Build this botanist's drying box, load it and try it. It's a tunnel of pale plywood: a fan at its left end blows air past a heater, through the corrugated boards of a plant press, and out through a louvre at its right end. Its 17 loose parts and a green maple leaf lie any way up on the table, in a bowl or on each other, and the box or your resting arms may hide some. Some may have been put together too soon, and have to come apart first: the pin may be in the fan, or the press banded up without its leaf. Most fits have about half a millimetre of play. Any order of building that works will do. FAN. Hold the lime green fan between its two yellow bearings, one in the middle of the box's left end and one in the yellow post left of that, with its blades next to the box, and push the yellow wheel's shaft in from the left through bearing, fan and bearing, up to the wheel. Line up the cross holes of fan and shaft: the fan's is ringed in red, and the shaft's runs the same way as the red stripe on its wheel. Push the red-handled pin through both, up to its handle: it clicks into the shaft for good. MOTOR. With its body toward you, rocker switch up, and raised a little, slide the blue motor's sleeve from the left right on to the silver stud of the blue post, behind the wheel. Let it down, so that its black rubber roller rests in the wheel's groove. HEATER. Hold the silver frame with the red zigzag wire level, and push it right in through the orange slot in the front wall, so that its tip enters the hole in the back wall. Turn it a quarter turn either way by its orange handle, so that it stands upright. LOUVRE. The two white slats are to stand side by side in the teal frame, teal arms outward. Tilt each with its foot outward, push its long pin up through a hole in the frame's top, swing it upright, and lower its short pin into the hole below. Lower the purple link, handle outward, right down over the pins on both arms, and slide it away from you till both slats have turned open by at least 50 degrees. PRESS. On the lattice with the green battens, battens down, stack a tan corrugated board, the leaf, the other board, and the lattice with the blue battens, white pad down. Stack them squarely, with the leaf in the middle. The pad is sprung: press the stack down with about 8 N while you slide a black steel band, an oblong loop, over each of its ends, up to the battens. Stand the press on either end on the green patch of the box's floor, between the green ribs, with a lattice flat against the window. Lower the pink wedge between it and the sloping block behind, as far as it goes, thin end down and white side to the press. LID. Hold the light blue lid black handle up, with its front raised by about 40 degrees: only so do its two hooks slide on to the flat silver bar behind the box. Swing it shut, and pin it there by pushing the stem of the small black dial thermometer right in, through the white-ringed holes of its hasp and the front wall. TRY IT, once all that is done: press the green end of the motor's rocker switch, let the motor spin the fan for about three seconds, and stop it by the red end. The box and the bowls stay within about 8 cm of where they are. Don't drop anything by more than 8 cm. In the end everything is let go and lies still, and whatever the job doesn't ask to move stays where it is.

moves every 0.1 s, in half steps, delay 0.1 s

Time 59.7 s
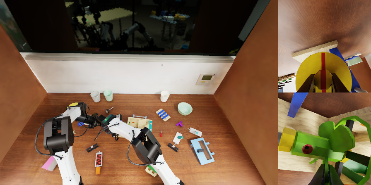C547 R482703352535584541589457514003 L446704363574566511513471595018

L516498496
L519498497
L522498495
L518498494
L514498495
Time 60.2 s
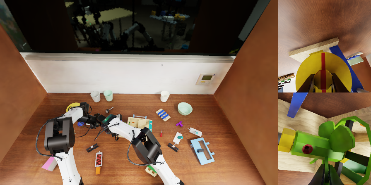C547 R482702352535584541589457514003 L450704363574567511513471595018

L516498496
L517498496
L517498496
L516498496
L516498496
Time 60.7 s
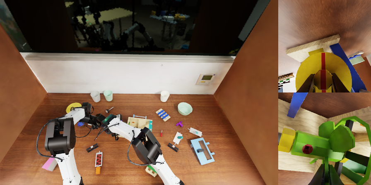C547 R482702352535584541589457514003 L453704362574567511513471595018

L517498496
L517498496496500499490
L516498496
L515500498
L519500499
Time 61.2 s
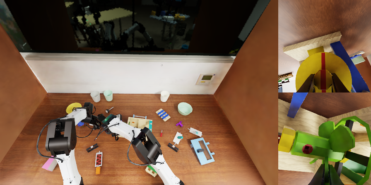C547 R482702352535584541589457514003 L456704362574567510513472595018

L515500500
L511500499
L506500500
L506500500
L506500500
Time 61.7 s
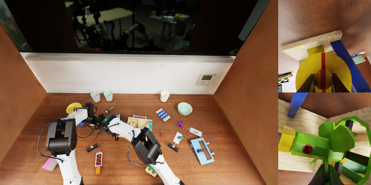C547 R482702352535584541589457514003 L457704362574567510512472595018

L506500500
L504500499
hold
hold
L507500498
L511498497
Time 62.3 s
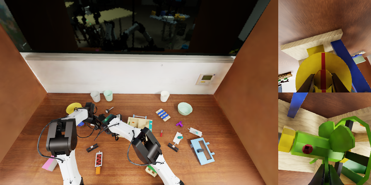C547 R482702352535584541589457514003 L458704361574567510512472595018

L516498496
L517498496
L511498497
L511500497
L513500497
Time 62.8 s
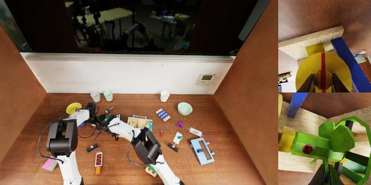C547 R482702352535584541589457514003 L461704361574567510512472595018

L511500497
L509500498
L508500500
L506500500
L506500501
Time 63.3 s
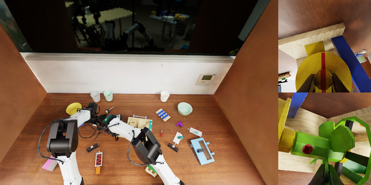C547 R482702352535584541589457514003 L462704361574567510512473595018

L506500501
L506500501
L506500501
L506500501
L506500501
L506500501
R500502500500500500514 L506500501
R500502500500500500511 L506500501
R500502500500500500507 L506500501
L504500501
L506500501
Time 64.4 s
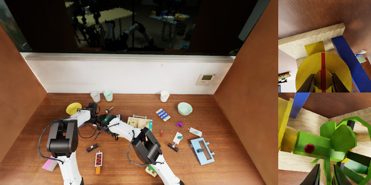C547 R481703352534585541589457514014 L462704361574567510512473596018

L506500501
L504500501
L504500501
L506500501
L506500501
L504500501
L504500501
L506500501
L506500501
R490484498503500503500 L504500501
R480468497505500505500 L504500501
R475462494506500508509 L506500501
R475458494506500508509 L506500501
R477468492504500507507 L504500499
R482472497504502507500 L504500501
R482476499504502507500 L504500501
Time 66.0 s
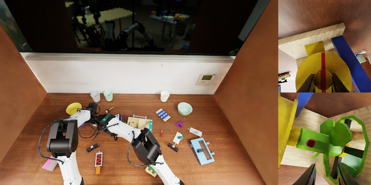C547 R480699351534584542589457514024 L462704361574567510512473596018

R484480500504500507500 L504500501
R484484500504500507500 L504500501
R484486498504500507500 L504500501
R484486498502500507500 L504500501
R486486498503500505500 L504500501
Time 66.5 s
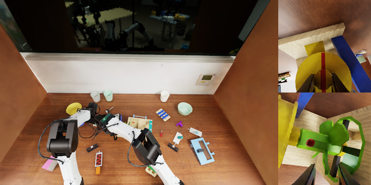C547 R480698351534584542589457514024 L462704361574567510512473596018

R490490499 L504500501
R498496500 L504500501
L504500501
L504500501
R513504491495502497500 L504500501
R523508481490502491500 L504500501
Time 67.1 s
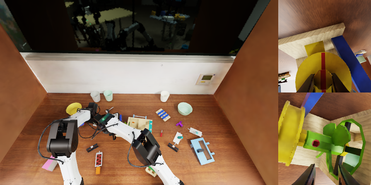C547 R478697351532584543590459513024 L462704361574567510512473596018

R507470479496502501500 L504500501
R488434482503500513500 L504500501
R511420482504502517500 L504500501
R544422482502502517500 L504500501
R587434475498504514500 L504500501
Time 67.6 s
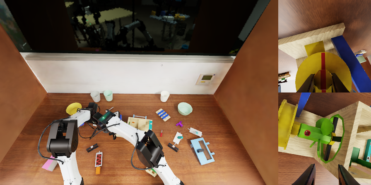C547 R480686347529585544592462513024 L462704361574567510512473596018

R608452472495504511500 L504500501
R607472478496502509500 L504500501
R594486479495500505500 L504500501
R584498478493498502500 L504500501
R558512484490496499500 L504500501
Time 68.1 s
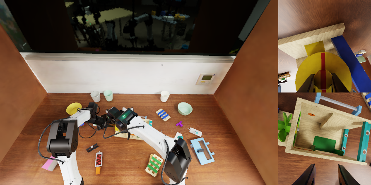C547 R499671342521586547596473507024 L462704361574567510512473596018

R559514486490496499500 L504500501
R566514484491496502500 L504500501
R582508480491496502500 L504500501
R560508484494496500500 L504500501
R558512484494494500500 L504500501
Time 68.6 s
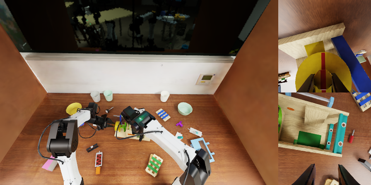C547 R514666339517586547597478506024 L462704361574567510512473596018

R564520483491494502500 L504500501
R580520477489496501500 L504500501
R556516483491494502500 L504500501
R552520484491492502500 L504500501
R560528484489494501500 L504500501
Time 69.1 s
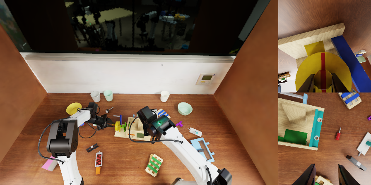C547 R527662336513586550598483504024 L462704361574567510512473596018

R576528478489494503500 L504500501
R552524484491492502500 L504500501
R550528484491490504500 L504500501
R555536485488490505500 L504500501
R571538479488492507500 L504500501
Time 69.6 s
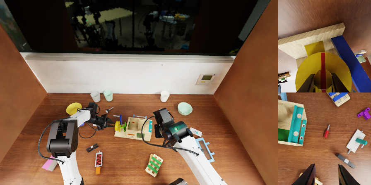C547 R541661332511586551599487501024 L462704361574567510512473596018

R543534486490488506500 L504500501
R532542488490486508500 L504500501
R529552491489486510500 L504500501
R534554488489488512500 L504500501
R525548490491486512500 L504500501
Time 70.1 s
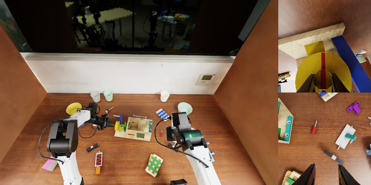C547 R556664329508586551600491498024 L462704361574567510512473596018

R514544493491486510500 L504500501
R507546496491486510500 L504500501
R502546499491488510500 L504500501
R502544499492490508500 L504500501
R502542500492492508500 L504500501
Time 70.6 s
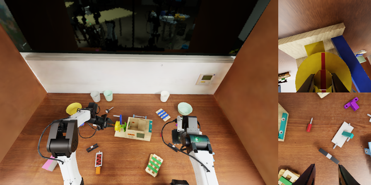C547 R560667328504586552600495500024 L462704361574567510512473596018

R504542501494492509500 L504500501
R504542499494492509500 L504500501
R500540498492492508500 L504500501
R496536499492492508500 L504500501
R496532501492492506500 L504500501
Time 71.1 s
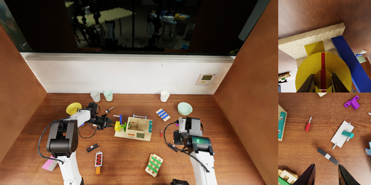C547 R562669328502585552600497501024 L462704361574567510512473596018

R496532501492494506500 L504500501
R494530500492494506500 L504500501
R496530501490496506500 L504500501
R496530501490496506500 L504500501
R496526501493496504500 L504500501
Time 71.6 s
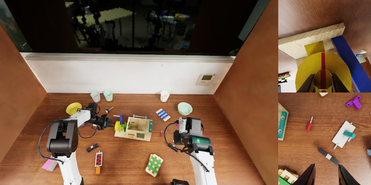C547 R562670328500586551600499502024 L462704361574567510512473596018

R496518499495496503500 L504500501
R498508500 L504500501
L504500501
L500494506505502497490
L497488512507502496490
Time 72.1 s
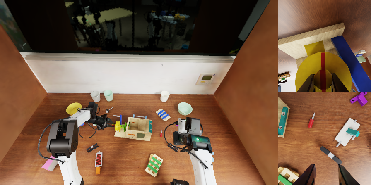C547 R561673328498587549600500504024 L462704361574567510512473596018

L496488509507502496490
L495488505507502496490
L492494508503500497490
L491500510499500498490
L491500510490500499490
L491500510481500501490
L497502512470500503490
L499502510467500502490
L500500508471500501490
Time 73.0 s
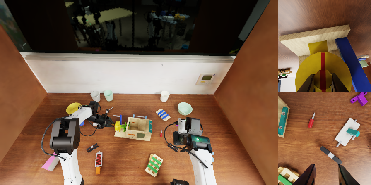C547 R561673328498587549600500504024 L462703361572570501512486598018

L499498506478500498490
L499498506488502497490
L498498508495502497490
L498498508
L499498506
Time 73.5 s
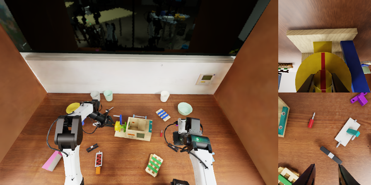C547 R561673328498587549600500504024 L462703361571570493512498599018

L499498506
L499498506
L499498506
L499498506
L499498506
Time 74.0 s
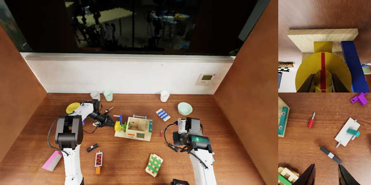C547 R561673328498587549600500504024 L462704361571570491513500599018

L499498506
L499498504
L499498504
L499498504
L499498504
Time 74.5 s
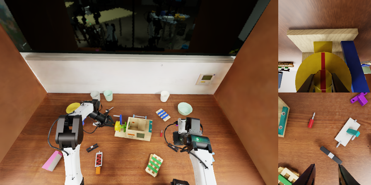C547 R561673328498587549600500504024 L462704361571570491513500599018

hold
hold
R496474509511506499500
R492446516519510497500
R481470518524516496500
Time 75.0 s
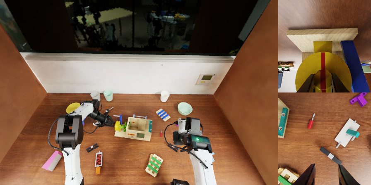C547 R561672328498586550600500503024 L462704361572569491513499599018

R471496517528522497500
R468538512523526498500
R471568509517528498500
R483560508513526497500
R490560506511526497500
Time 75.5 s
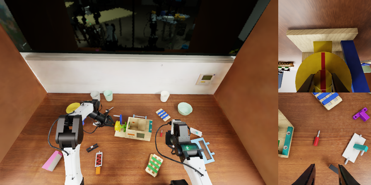C547 R553677333505576564600498495024 L462704361572569491514499599018

R492562508511522497500
R488572507509520496500
R493556502505516497500
R496558501505516495500
R493562504509516496500
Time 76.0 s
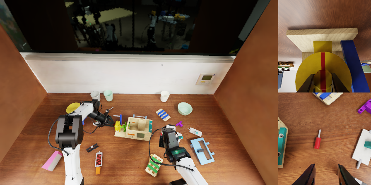C547 R550691336512571569599497486024 L462704361572569491514499599018

R489578503508516494500
R497556495503512495500
R501554496505514495500
R497556503514514495500
R497568497510514494500
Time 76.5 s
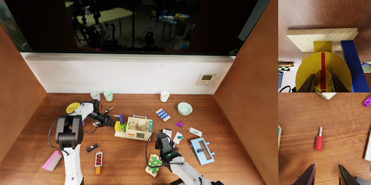C547 R547705339518564574598498478024 L462704361572569491514499599018

R503568486506514493500
R504550491508514494500
R504538493506510493500
R500508516507508498500
R496480540510504502500
